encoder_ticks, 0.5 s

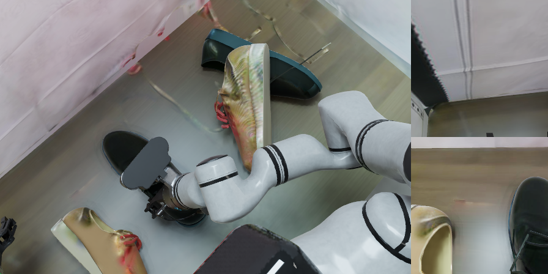R joints 26 120 -134 -98 -168 -79 239, 294 -34 62, 34 18 -92, 10 -98 -15, 9. L joints -20 -121 81 109 164 87 -186, 435 217 183, 58 -10 -81, -15 -99 1, 66. Camera 110 19 1024, 20 -21 -96, -73 -68 0
2346,3408,520,930,140,1145,4764,9,1824,672,2974,3287,3914,3035,-71,66

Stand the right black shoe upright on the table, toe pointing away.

2358,3395,510,934,143,1148,4782,0,1824,672,2974,3287,3914,3035,-71,66
